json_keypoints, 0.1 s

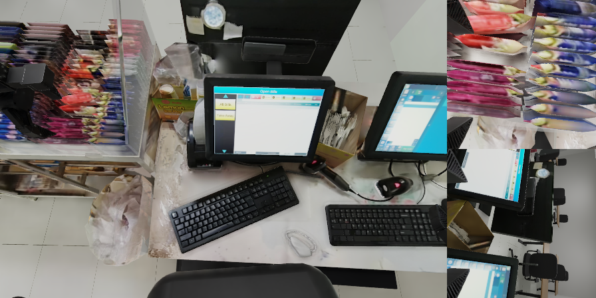R 268 -453 391, 90 35 -28, 36 -93 -1, 103. L 466 486 283, 6 -11 -99, -99 -9 -5, 103. Camera 163 11 895, 35 1 -94, 3 -100 0
{"right": {"points": [160.2, -494.6, 424.8, 245.7, -395.7, 391.7, 289.6, -510.6, 390.2]}, "left": {"points": [458.4, 498.5, 402.1, 404.7, 480.3, 279.8, 527.1, 490.9, 286.4]}}

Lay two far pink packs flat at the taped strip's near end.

{"left": {"points": [477.1, 482.9, 392.0, 418.1, 478.6, 270.8, 541.0, 479.3, 273.3]}}
